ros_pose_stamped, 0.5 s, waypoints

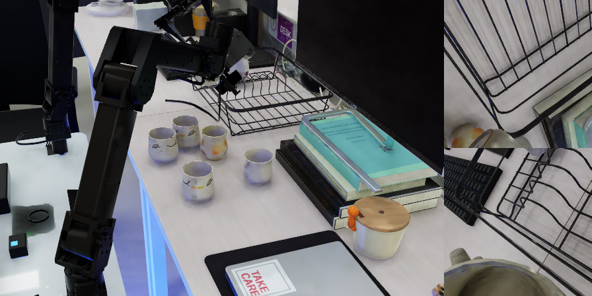R 389 168 180, 32 86 -40, 51 -51 -69, 62. L 389 297 230, 40 -40 -83, 81 -27 52, 87. Camera -10 -1026 674, 29 82 -50, 94 -33 0
right_pose: {position: {x: 0.3890, y: 0.1684, z: 0.1804}, orientation: {x: -0.823, y: -0.149, z: -0.281, w: 0.471}}
right_gripper: {position: 0.0625}
left_pose: {position: {x: 0.3892, y: 0.2971, z: 0.2296}, orientation: {x: 0.795, y: 0.529, z: 0.057, w: 0.290}}
left_gripper: {position: 0.0873}

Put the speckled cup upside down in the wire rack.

right_pose: {position: {x: 0.3944, y: 0.1666, z: 0.2037}, orientation: {x: -0.745, y: -0.045, z: -0.280, w: 0.603}}
right_gripper: {position: 0.0459}
left_pose: {position: {x: 0.3669, y: 0.2686, z: 0.2435}, orientation: {x: 0.738, y: 0.517, z: -0.046, w: 0.432}}
left_gripper: {position: 0.0875}
